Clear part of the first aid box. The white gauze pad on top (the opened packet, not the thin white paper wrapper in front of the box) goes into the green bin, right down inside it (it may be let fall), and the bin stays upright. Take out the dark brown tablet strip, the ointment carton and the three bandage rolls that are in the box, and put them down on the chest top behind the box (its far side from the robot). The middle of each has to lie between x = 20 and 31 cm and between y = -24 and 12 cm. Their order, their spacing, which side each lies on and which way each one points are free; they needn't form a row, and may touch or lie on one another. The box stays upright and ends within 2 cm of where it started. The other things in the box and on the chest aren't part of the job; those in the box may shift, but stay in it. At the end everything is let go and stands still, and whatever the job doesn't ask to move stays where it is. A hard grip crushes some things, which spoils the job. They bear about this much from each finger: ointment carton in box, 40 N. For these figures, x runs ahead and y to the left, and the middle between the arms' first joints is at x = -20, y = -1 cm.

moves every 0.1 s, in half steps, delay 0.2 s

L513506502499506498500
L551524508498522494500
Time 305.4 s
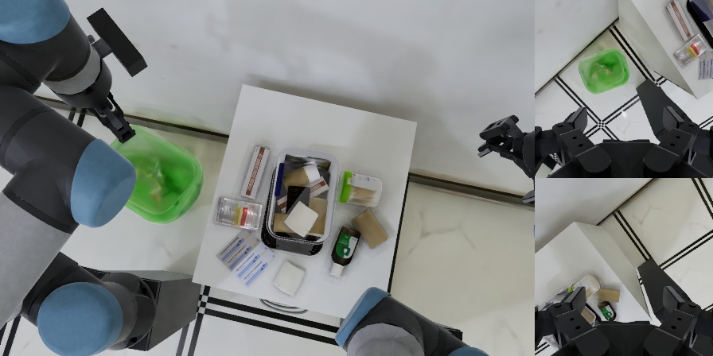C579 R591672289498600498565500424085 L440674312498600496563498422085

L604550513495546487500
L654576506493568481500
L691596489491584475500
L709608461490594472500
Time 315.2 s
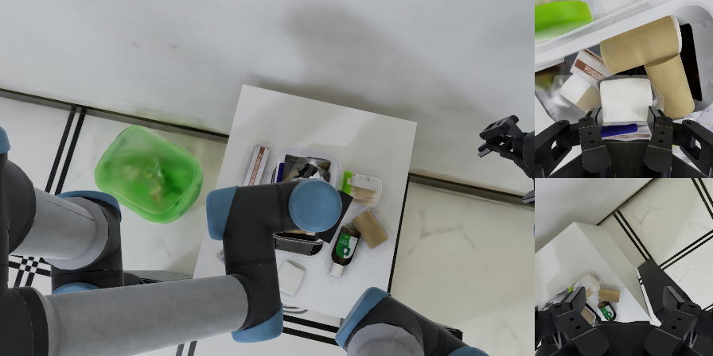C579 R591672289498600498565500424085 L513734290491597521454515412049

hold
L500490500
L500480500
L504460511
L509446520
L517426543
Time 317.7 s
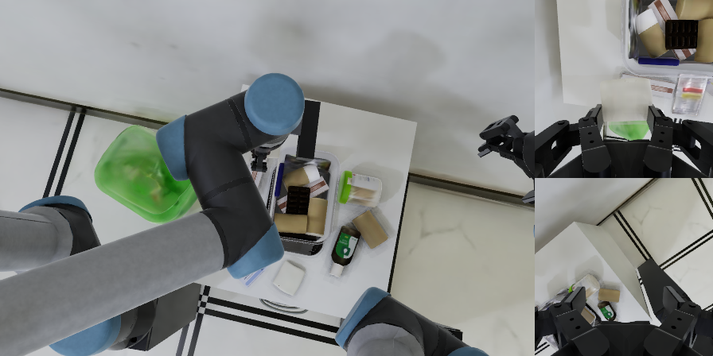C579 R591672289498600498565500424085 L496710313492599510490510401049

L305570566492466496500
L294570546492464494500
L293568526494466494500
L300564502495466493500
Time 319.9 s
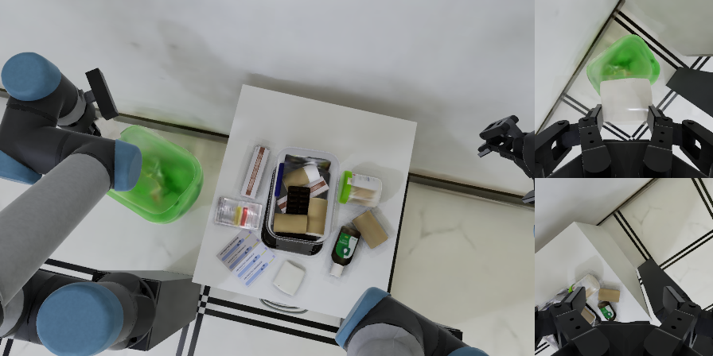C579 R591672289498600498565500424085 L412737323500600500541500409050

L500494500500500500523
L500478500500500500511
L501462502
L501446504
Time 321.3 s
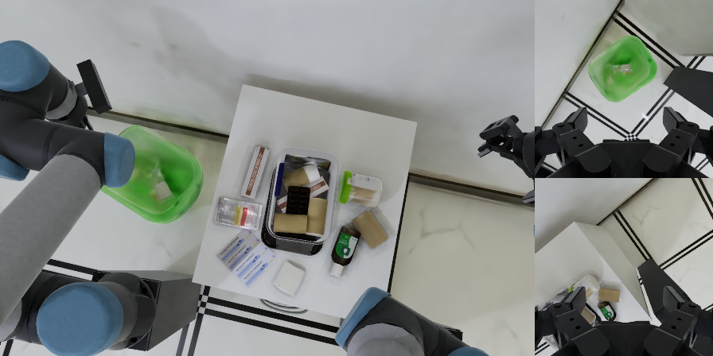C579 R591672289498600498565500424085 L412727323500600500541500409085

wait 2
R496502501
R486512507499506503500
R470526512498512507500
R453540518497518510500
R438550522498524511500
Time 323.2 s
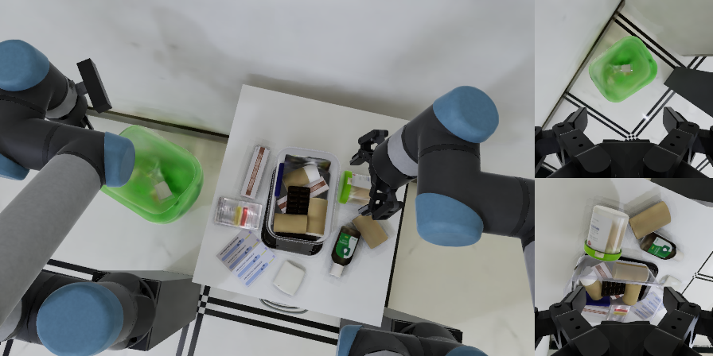C579 R538709287468593482506483402085 L412727323500600500541500409085

R452530472485516501500
R471518483490508501500
R487508492496504501500
R497502497
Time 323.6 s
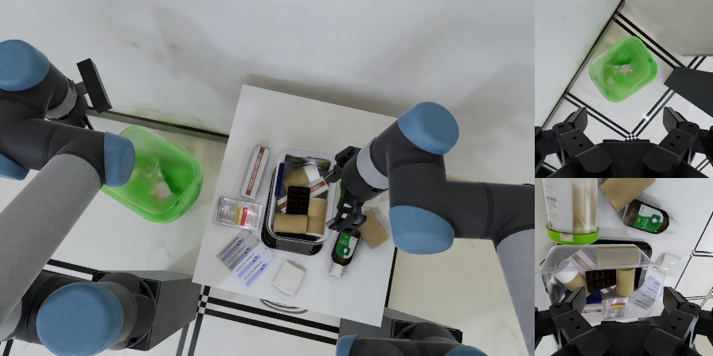C579 R529715282465591477495474404085 L412727323500600500541500409085

hold
hold
hold
R495512498500500500460
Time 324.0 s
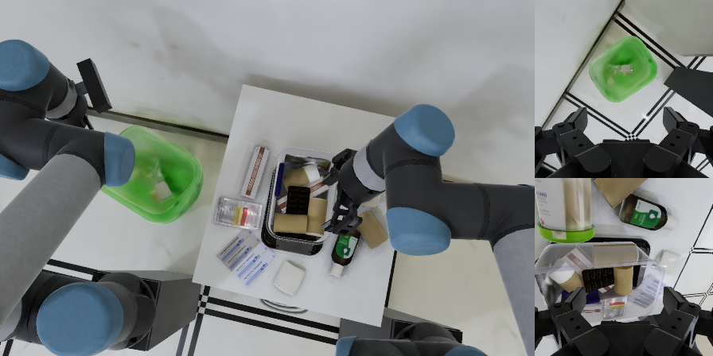C579 R528715282464591477495473404085 L412727323500600500541500409085

R490522495500500500460
R487530492500500500460
R487530492500500500475
R488530491500500500491
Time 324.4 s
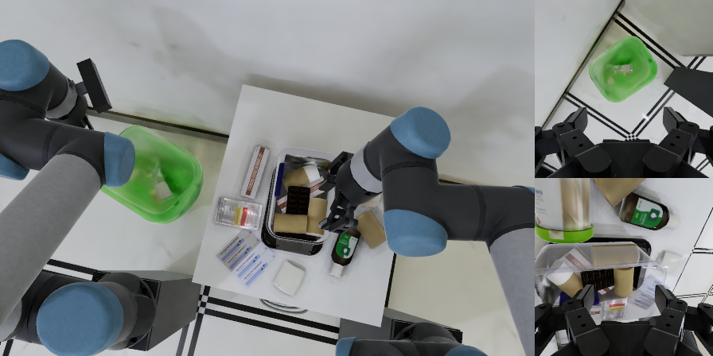C579 R527717281465591477495473404060 L412727323500600500541500409085

R487530494
R487530494
R487530492
R487530492
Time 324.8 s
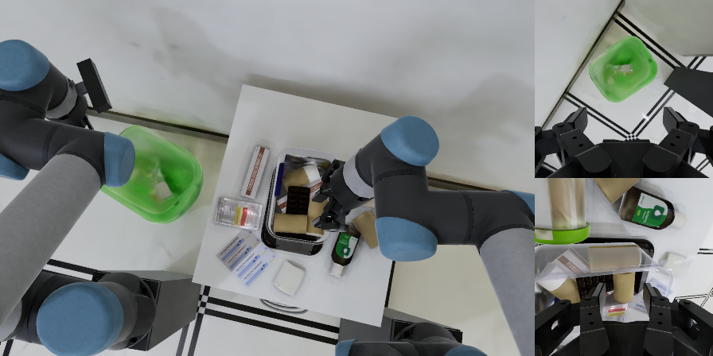C579 R525723280465591477495474404043 L412727323500600500541500409085

R487530492
R487530494
R488530491
R488530491
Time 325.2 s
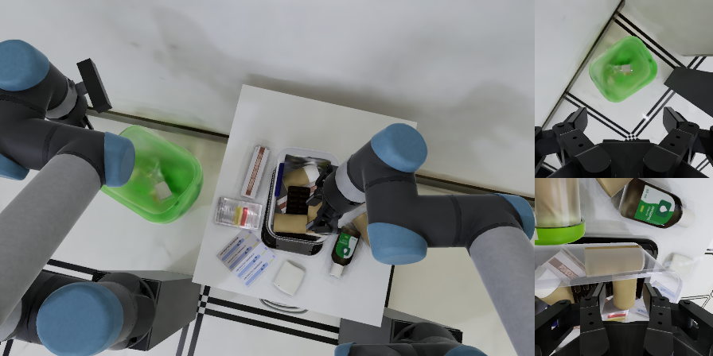C579 R523728279465591477495474404043 L412727323500600500541500409085

R488530489
R487530492
R489524493
R492516496
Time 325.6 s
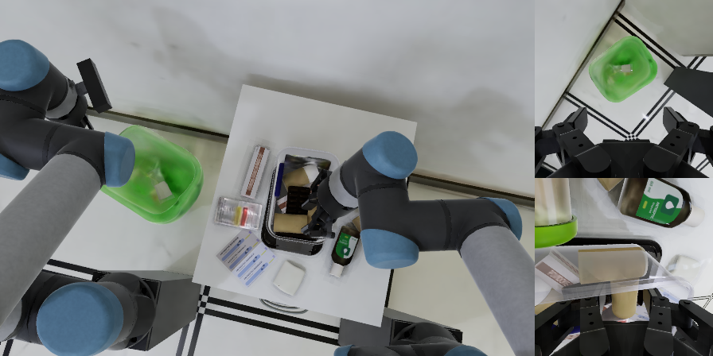C579 R521734277465591477495474404043 L412727323500600500541500409085

R497508497
R499504498
R499502498500500500484
R499502498500500500484
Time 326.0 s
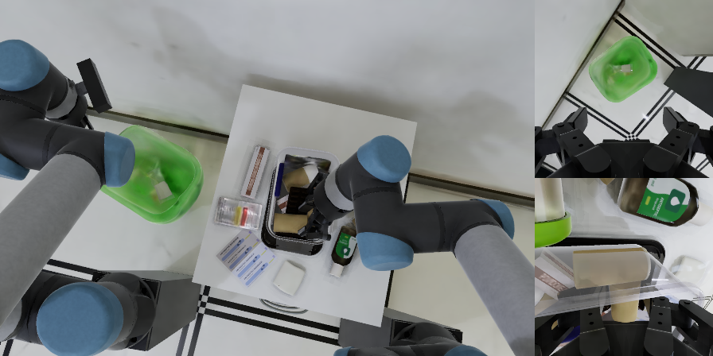C579 R520736277465591477495473404043 L412727323500600500541500409085

R500502500500500500485
hold
hold
hold
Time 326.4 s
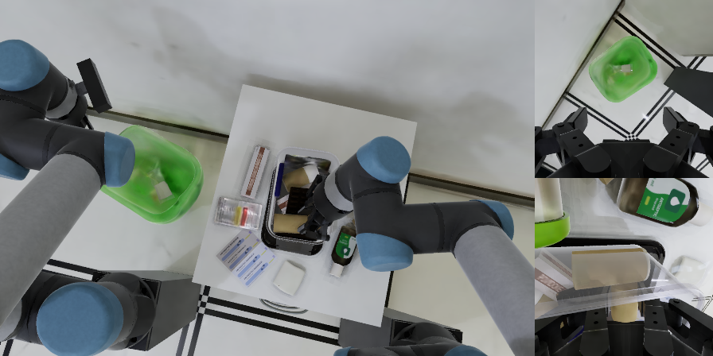C579 R520736277465591477495473404029 L412727323500600500541500409085

R500488500
R500476500
R503452509
R507438521
R518414545
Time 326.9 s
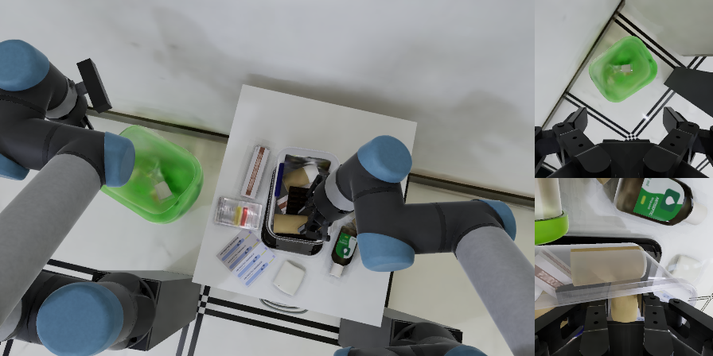C579 R520733276465590476495473404029 L412727323500600500541500409085

R526404563
R524396581518502496500
R515398586533504493500
R491406590539506491500
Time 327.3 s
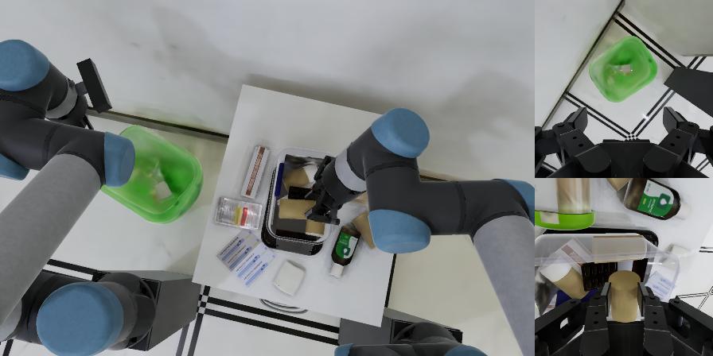C579 R523717286465591478495475403029 L412727323500600500541500409085

R472412595531504491500
R460426586517502494500
R462434575508500497500
R477462544
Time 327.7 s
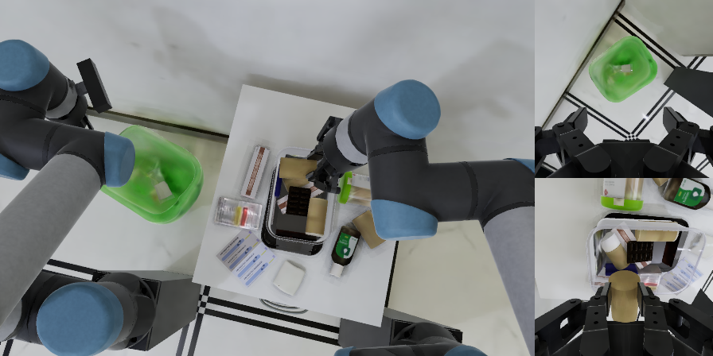C579 R520701302470595498491495401029 L412727323500600500541500409085

R489482518
hold
hold
hold
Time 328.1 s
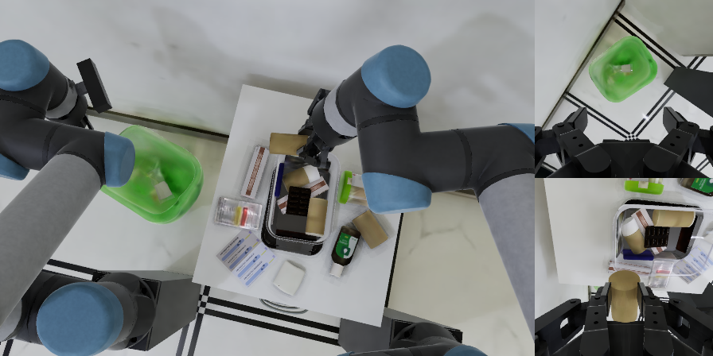C579 R517696308470595498491495401029 L412727323500600500541500409085

R495512515
R481548549
R463600589
R448646611
R441670610
R446664587
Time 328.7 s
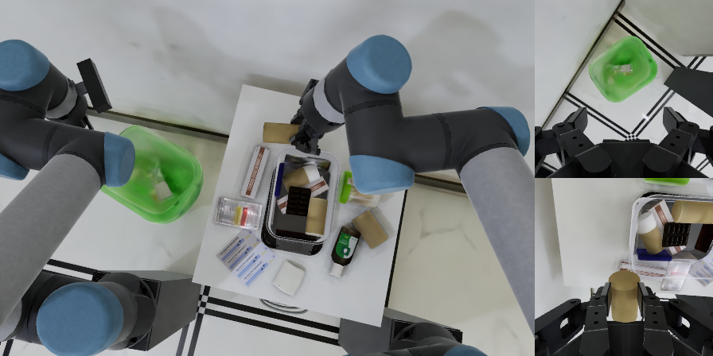C579 R512711320470595498491495400029 L412727323500600500541500409085

R462618554
R483556523
R496514506
hold
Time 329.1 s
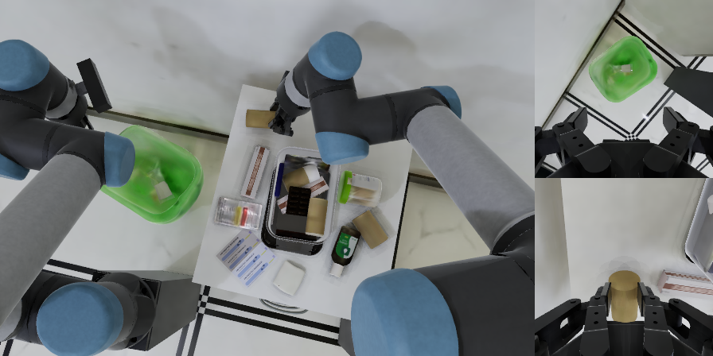C579 R504734332470595498491495401029 L412727323500600500541500409085

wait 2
R501504502
R501510502
R500510500
R500508500
R499506498500500500519
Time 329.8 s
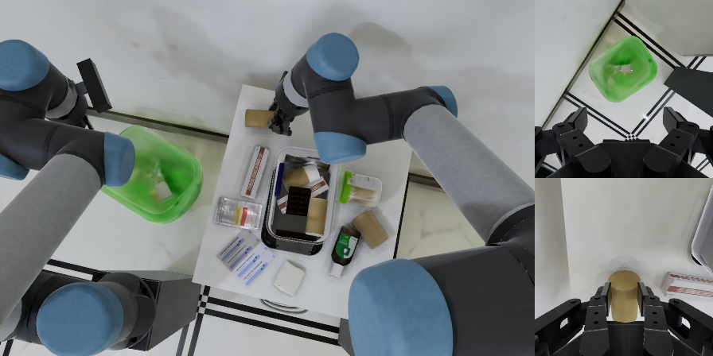C579 R504735332470595498491496400029 L412727323500600500541500409085

R500504500500500500519
R500502500500500500518
R500502500500500500506
R499490498
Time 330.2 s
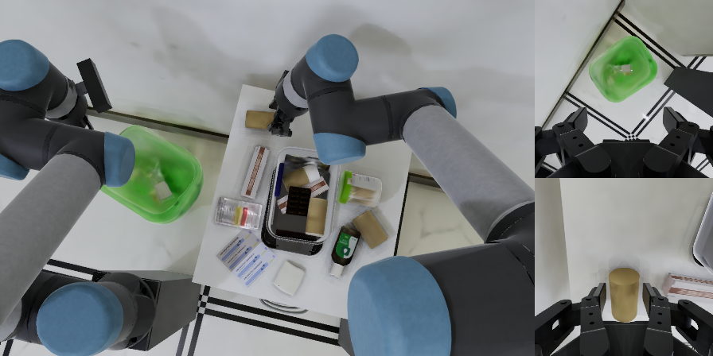C579 R504736332470595499491496400047 L412727323500600500541500409085

R502478499
R501452496
R502434495
R509414478504510488500
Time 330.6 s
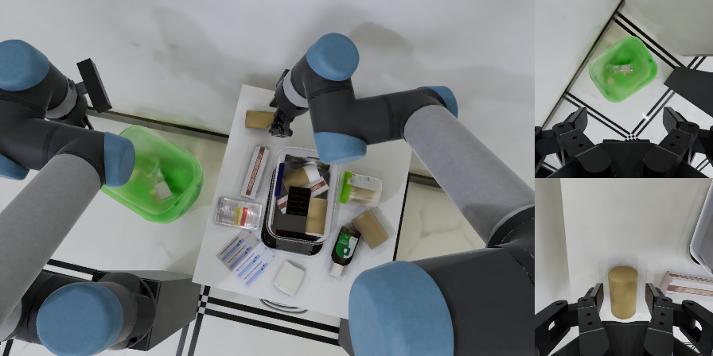C579 R504733332470595498491495400047 L412727323500600500541500409085

R517408462508520474500
R520414453511528464500
R518426455511528464500
R512458473507518478500
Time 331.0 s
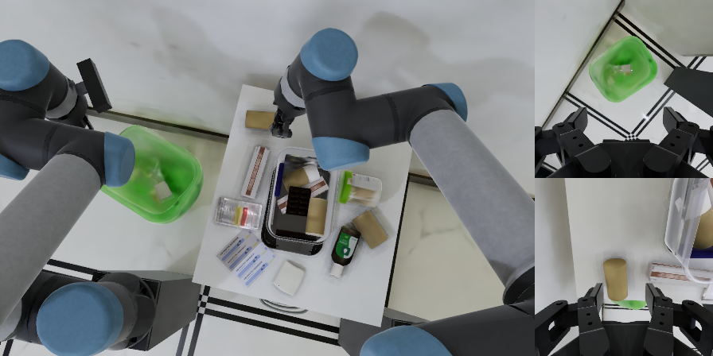C579 R507718326482598504481501402047 L412727323500600500541500409085

R504480488503508490500
hold
hold
R504502482
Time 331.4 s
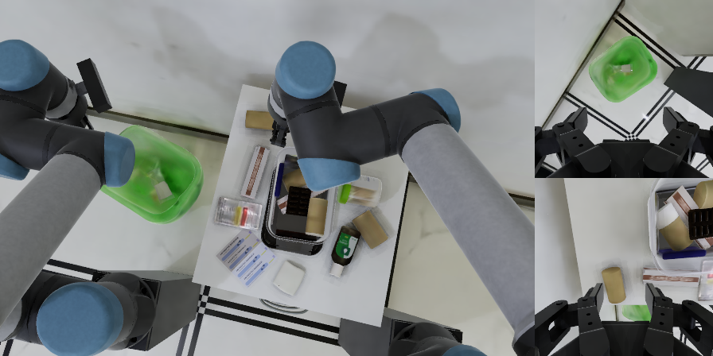C579 R508713323492599508474506404047 L412727323500600500541500409085

R516510437502504495500
R533524383502510489500
R548536341505514483500
R560542331505514483500
R557540349507512485500
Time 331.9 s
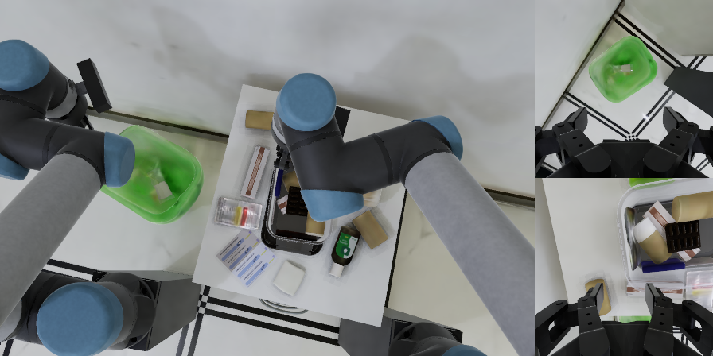C579 R512716309497600509471508405047 L412727323500600500541500409085

R543528398505508490500
R520514453502504495500
R504502488
hold
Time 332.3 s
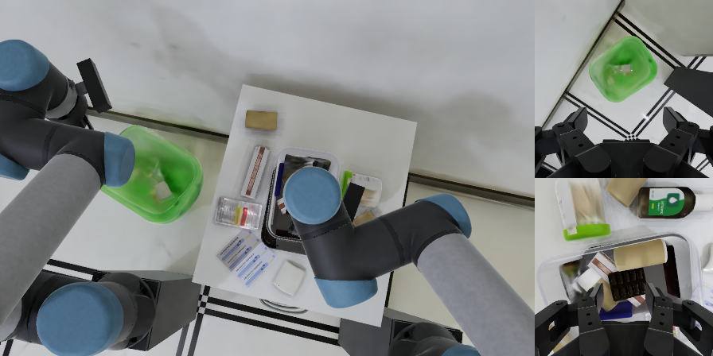C579 R521722285506599512465513407047 L412727323500600500541500409085

hold
hold
hold
R501510502500500500522
R501522504500500500522
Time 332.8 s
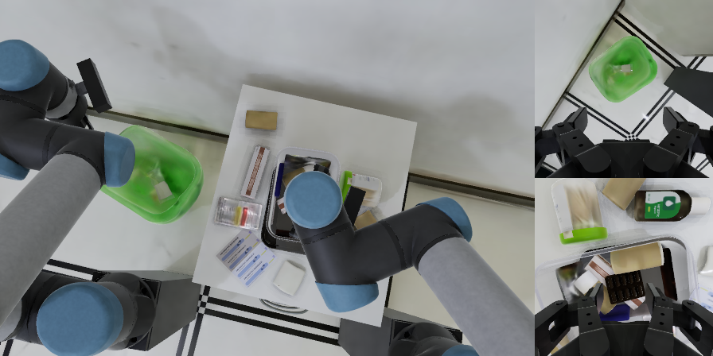C579 R521723285506599512465513407047 L412727323500600500541500409085

R501534504500502500521
R503534503498502501508
R503536503
R503536503
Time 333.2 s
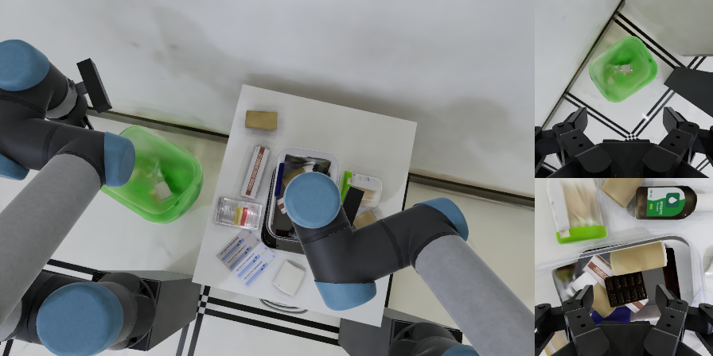C579 R521726285506599512465513407069 L412727323500600500541500409085

R503536503
R503532503
R503532503
R503534503
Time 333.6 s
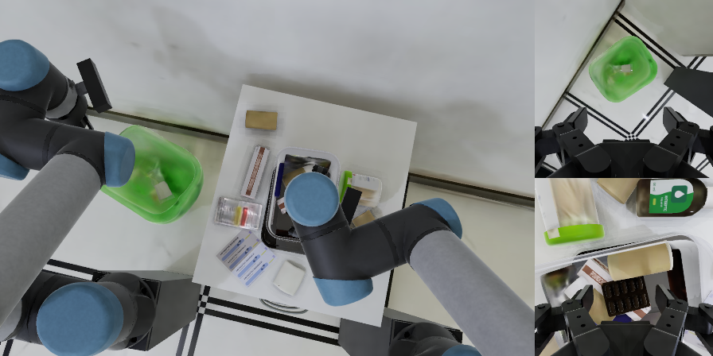C579 R521732286506599511464513407069 L412727323500600500541500409085

R504526501
R504520501
R502514499
R502512499
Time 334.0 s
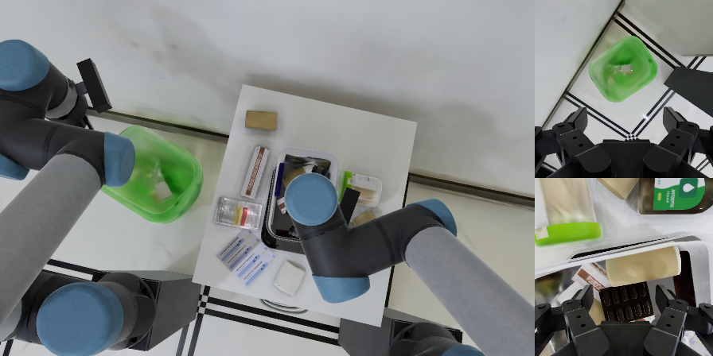C579 R522737287506599511464513407069 L412727323500600500541500409085

R502508499
R502506499498502501475
R502504499498502501475
R502502499498500501475
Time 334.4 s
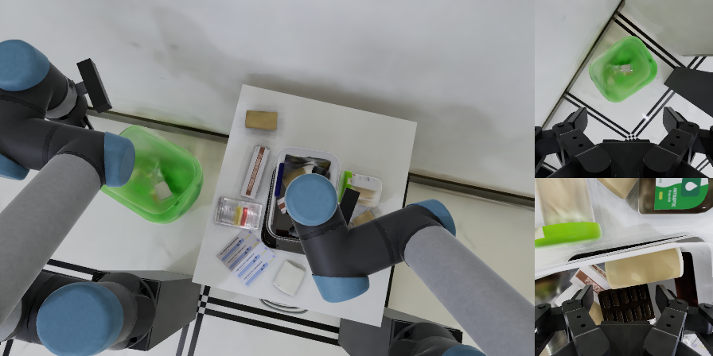C579 R522738287506599511464513408068 L412727323500600500541500409085

R501498497500500500485
R500500500500500500485
R499500498500500500485
R502492499
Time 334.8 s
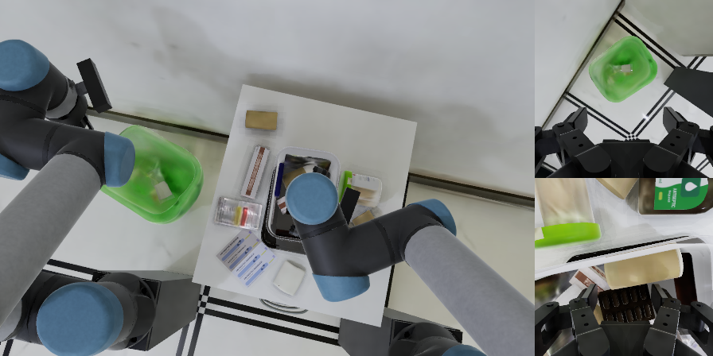C579 R522738286506599511464513408059 L412727323500600500541500409085

R502482499
R505460507
R507448514
R518426534
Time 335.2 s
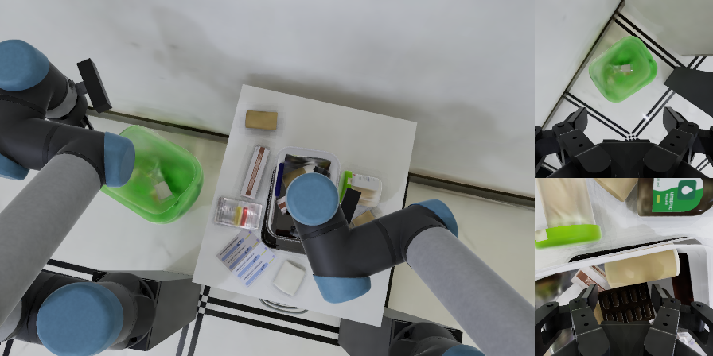C579 R522735286506599511464512407059 L412727323500600500541500409085

R527416548
R537408557485504499490
R542412555470506498490
R554416551474506498490
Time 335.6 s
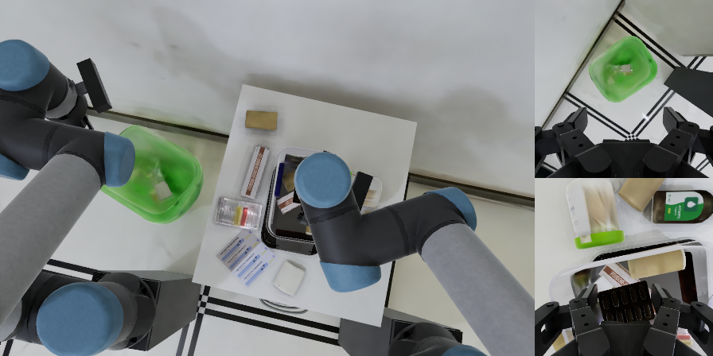C579 R526721293507599509464510407059 L412727323500600500541500409085

R565424547489502500490
R567436540
R561444536
R537468521
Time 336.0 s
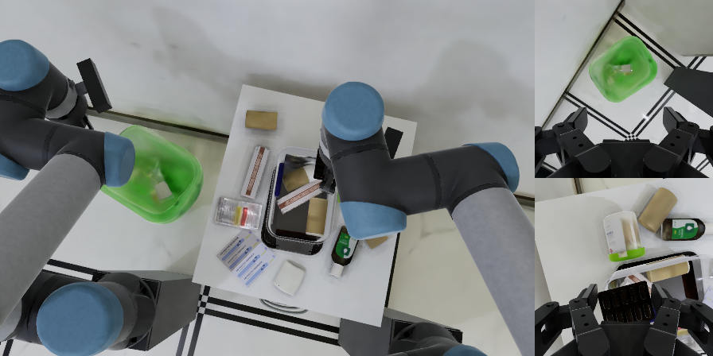C579 R537707302508600497462500408059 L412727323500600500541500409085

R517486511
hold
hold
R508510510
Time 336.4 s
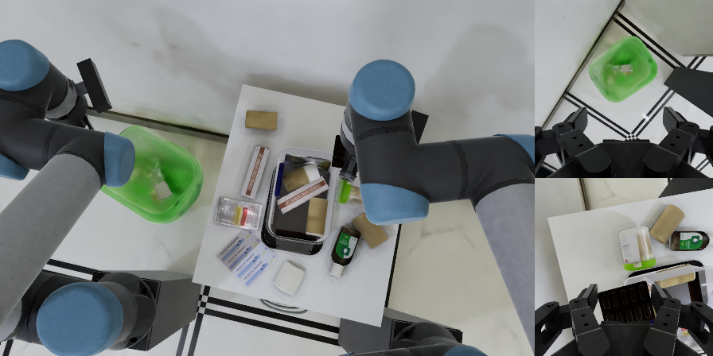C579 R541703304507600497462500408059 L412727323500600500541500409085

R527538529
R554578553
R582616567
R601636564
R609642551
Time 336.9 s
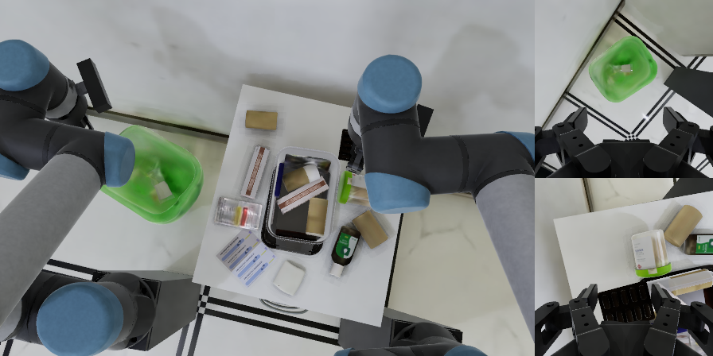C579 R549714312507600498462501408059 L412727323500600500541500409085

R605632533
R587610518
R558572507
R526534502
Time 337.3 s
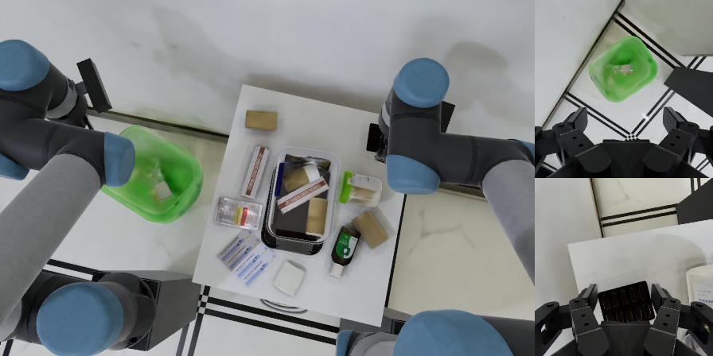C579 R566735319507600498462501408059 L412727323500600500541500409085

R508510497
R501504496
R501504496
R501504497
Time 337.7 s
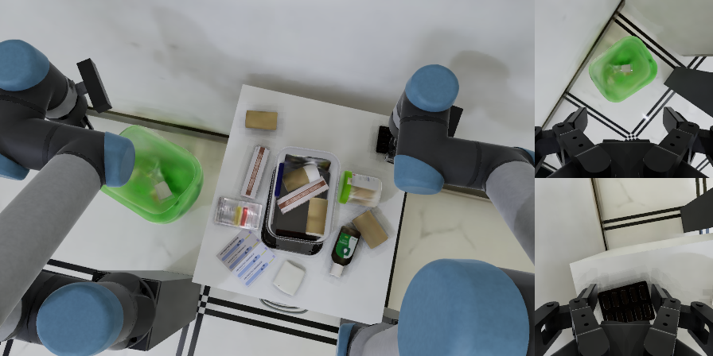C579 R571742320507600497462500408059 L412727323500600500541500409085

R501502497
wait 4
R500506500
R500510500
R500512500
R500508500
R500504500500500500516
R500502500500500500516
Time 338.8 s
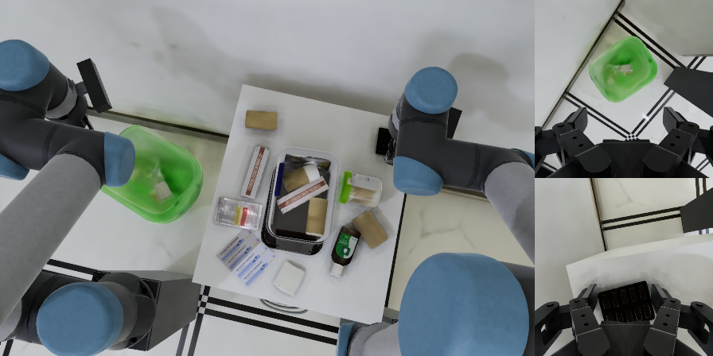C579 R571743320507600497462500408059 L412727323500600500541500409085

R500502500498500501516
R500500500498500501508
R500486500
R500472500
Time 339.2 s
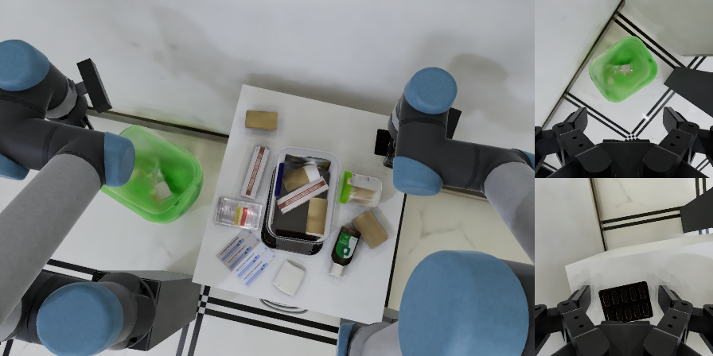C579 R571744320507600497462500408075 L412727323500600500541500409085

R492442496
R484424491
R455410473506484504500
R432412458512468509500
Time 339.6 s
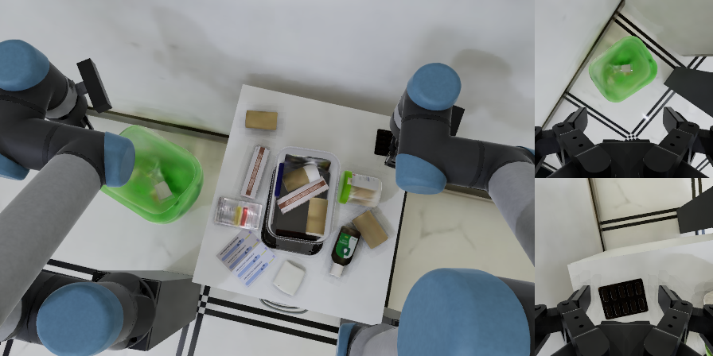C579 R570738319507600496462499408075 L412727323500600500541500409085

R413412446514456510500
R413414444512456511500
R412416442510456509500
R411418440510456511500
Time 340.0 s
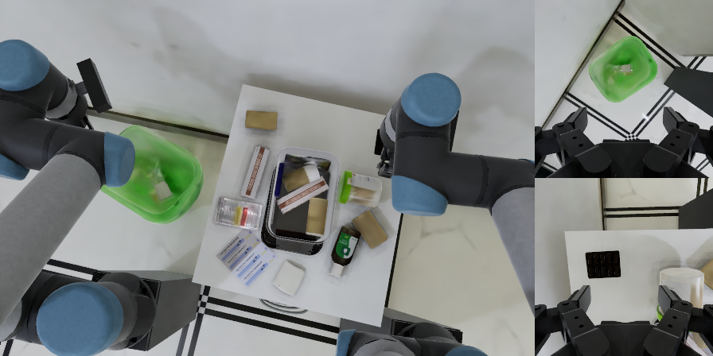C579 R557720310502600504483504402075 L412727323500600500541500409085

R420426445512456511500
R428434451512456511500
R459462472506472506500
R480484486503488503500
